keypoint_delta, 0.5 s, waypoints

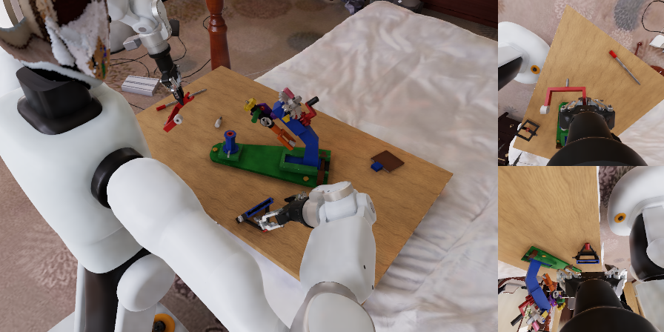R 55 802 665, -46 66 59, -79 0 -61, 100. L -214 774 1092, 27 96 -6, 16 2 99, 11. Camera 1003, 0 70 72, 100 0 0

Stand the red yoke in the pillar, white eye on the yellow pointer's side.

R500500500503500503496500497 L575485463615422467616423489
